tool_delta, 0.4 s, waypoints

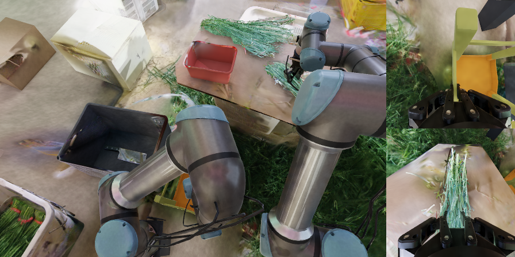R 355 899 681, 0 100 1, -89 0 -46, 40. L -3 1154 239, -9 100 3, -95 -9 31, 11. Camera 935, -10 89 45, 99 11 0

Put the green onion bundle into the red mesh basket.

R502501509500501500499 L500500500500500500489
